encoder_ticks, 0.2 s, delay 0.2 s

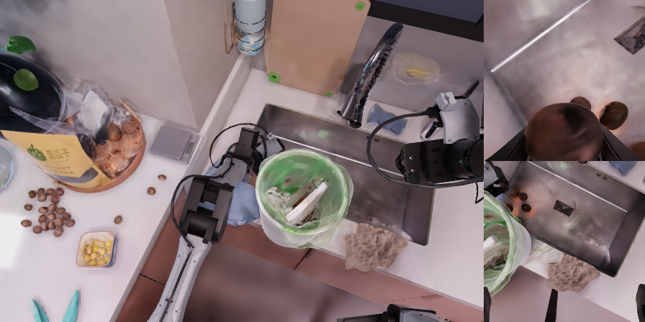R joints -12 78 98 -83 -5 -12, 283 -295 315, 45 -1 -89, 2 -100 2, 98. L joints -24 175 131 -8 20 35, 557 -67 -160, 37 -55 -75, -89 -44 -11, 43. Camera 54 56 842, 45 -3 -89, -10 -99 -2
1910,2940,3168,1102,1993,1909,98,1770,4044,3534,1952,2281,2443,43

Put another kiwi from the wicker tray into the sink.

1910,2940,3168,1102,1993,1909,98,1763,4048,3541,1964,2316,2452,40
